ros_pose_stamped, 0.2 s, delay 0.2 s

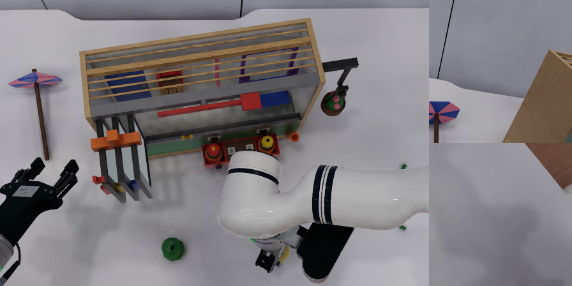R 220 -102 44, -14 -22 -97, -84 54 0, 31. L 330 238 190, 81 -31 -50, -16 -93 33, 53. Camera 156 4 868, 30 0 -96, -1 -100 0
right_pose: {position: {x: 0.2204, y: -0.1022, z: 0.0444}, orientation: {x: 0.477, y: -0.869, z: 0.064, w: 0.114}}
right_gripper: {position: 0.0310}
left_pose: {position: {x: 0.3301, y: 0.2377, z: 0.1902}, orientation: {x: 0.866, y: 0.008, z: 0.465, w: 0.184}}
left_gripper: {position: 0.0531}

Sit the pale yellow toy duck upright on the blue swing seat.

right_pose: {position: {x: 0.2231, y: -0.1039, z: 0.0499}, orientation: {x: 0.488, y: -0.864, z: 0.063, w: 0.111}}
right_gripper: {position: 0.0251}
left_gripper: {position: 0.0537}
